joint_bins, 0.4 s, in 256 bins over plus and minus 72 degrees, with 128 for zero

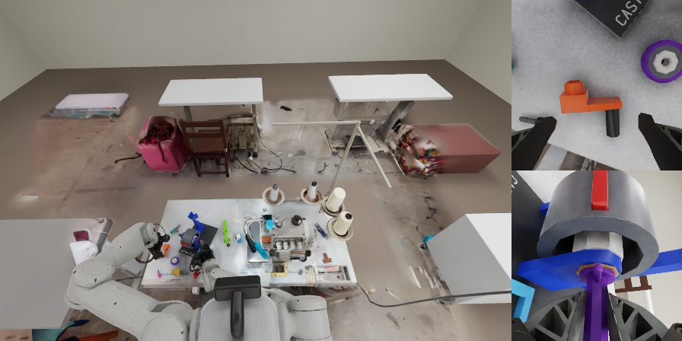R joints -75 -97 22 -74 -53 42 -3, 425 251 77, 86 42 -30, 39 -15 91, 16. L joints -30 -26 71 -85 -37 17 -40, 399 461 66, 12 5 -99, -94 -30 -13, 78. Camera -71 -56 1216, 66 -2 -75, -5 -100 -2

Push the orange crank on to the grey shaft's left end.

128 128 128 128 128 128 128 3 143 123 123 136 121 125 136 245
